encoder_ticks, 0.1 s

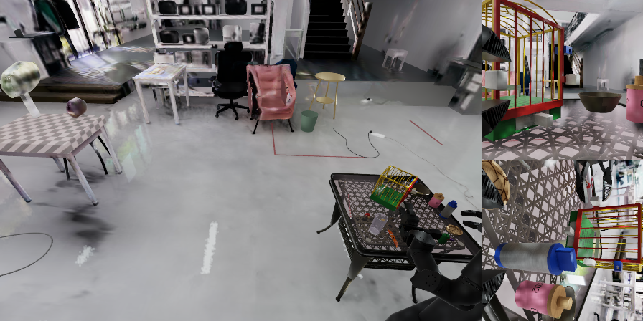R joints 54 -52 -2 -114 -27 -20 16, 271 -237 51, 70 63 -35, 67 -74 0, 69. L joints 9 35 -34 -107 -71 2 14, 414 40 85, 80 -60 -1, -1 0 -100, 45. Camera -163 1197 1055, 77 -23 -59, -29 -96 0
2667,1455,2030,747,1743,1823,2227,69,2149,2441,1657,831,1245,2076,2209,45

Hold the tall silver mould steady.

2625,1450,2043,783,1727,1812,2263,69,2149,2441,1657,831,1245,2076,2209,45
